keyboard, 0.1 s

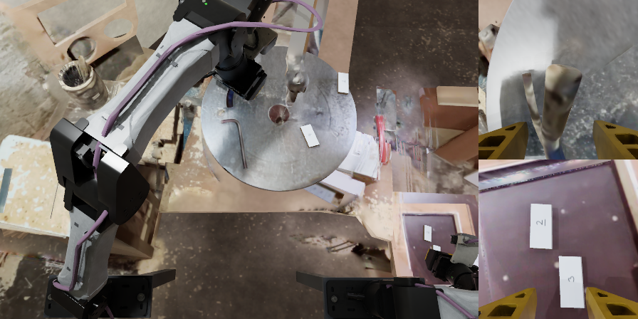R 573 970 0, 12 87 48, 97 0 -24, 36. L 8 608 337, 17 97 17, 79 -3 -61, 48. Camera 627, 1 96 27, 100 -1 0

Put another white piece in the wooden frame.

R> a1 r3
